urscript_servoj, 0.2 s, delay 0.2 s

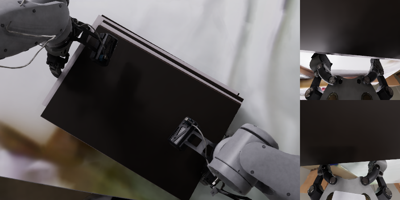R joints -32 -47 9 -117 -35 13 88, 274 -130 38, 0 0 -100, 87 -49 0, 121. L joints -17 -64 55 -72 35 -43 -17, 469 267 41, 0 1 -100, -98 19 0, 121. Camera 243 27 877, 17 3 -99, 17 -99 0
servoj([-0.5518, -0.8127, 0.1524, -2.0353, -0.6126, 0.2276, 1.5284]) # right
rq_move(0) # right
servoj([-0.3033, -1.1205, 0.9556, -1.2571, 0.6065, -0.7440, -0.2891]) # left
rq_move(0) # left

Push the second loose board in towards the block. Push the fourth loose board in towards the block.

servoj([-0.4424, -0.8663, 0.0469, -1.9959, -0.5508, 0.2730, 1.4850]) # right
servoj([-0.3036, -1.1257, 0.9581, -1.2585, 0.6047, -0.7451, -0.2765]) # left
